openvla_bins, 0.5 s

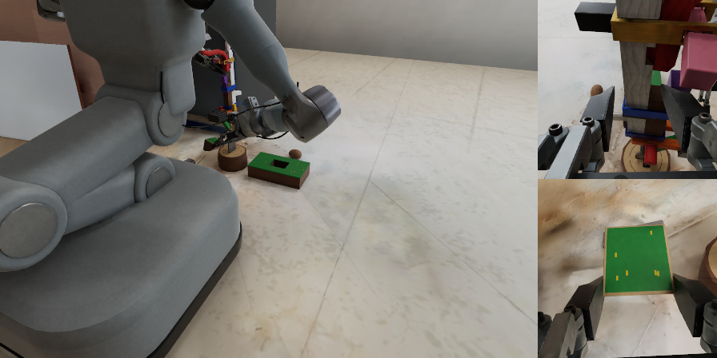R -193 -133 1228, -72 28 63, 58 -25 78, 53. L -180 -431 1260, 80 60 3, -36 52 -77, 38. Camera 755, 0 -83 -56

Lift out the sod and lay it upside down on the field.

88 119 115 142 121 121 31 102 138 123 136 110 132 198
